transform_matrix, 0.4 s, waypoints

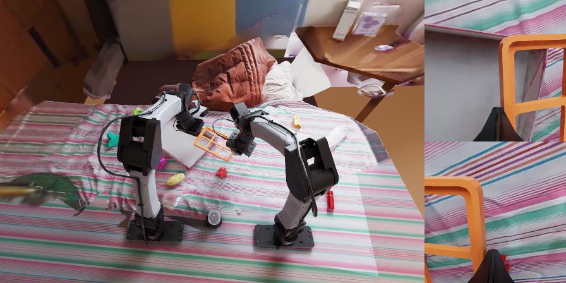R 299 -60 82, 10 19 -98, -46 -86 -22, 0. L 383 103 88, 9 -31 -95, -47 -85 23, 0. Camera -160 4 842, 56 4 -83, 4 -100 -2
right matrix: 0.881 -0.462 0.104 0.299 -0.474 -0.859 0.195 -0.060 0.000 -0.221 -0.975 0.082; gripper: 0.000
left matrix: 0.878 -0.469 0.091 0.383 -0.424 -0.852 -0.307 0.103 0.222 0.231 -0.947 0.088; gripper: 0.000

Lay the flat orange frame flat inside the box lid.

right matrix: 0.840 -0.521 0.155 0.334 -0.543 -0.803 0.247 0.032 -0.004 -0.291 -0.957 0.097
left matrix: 0.813 -0.579 0.067 0.410 -0.511 -0.763 -0.395 0.158 0.280 0.287 -0.916 0.099
